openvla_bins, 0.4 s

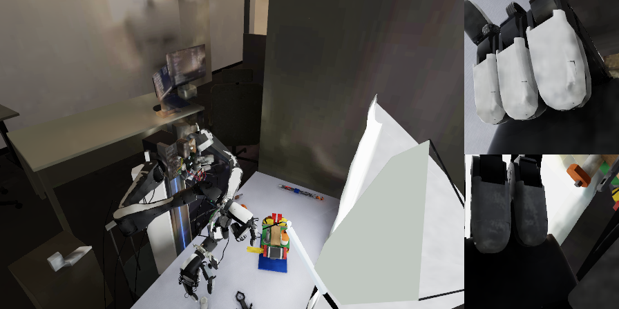R 25 324 1024, 16 83 54, -90 -10 42, 89, tips 28 132 76, 31 16 84, 22 77 10, 38 76 -3, 52 74 -17. L -113 543 1047, 30 95 -9, -88 25 -40, 42, tips 32 -102 76, 33 -34 78, 21 -71 12, 35 -70 -1, 51 -70 -13. Camera 1092, 0 -85 -53

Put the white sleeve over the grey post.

128 128 128 128 128 128 253 128 128 128 128 128 128 128 128 128 128 128 128 128 128 128 128 133 131 129 129 129 129 128 128 128 128 128 128 128 128 128 128 128 128 128 128 128
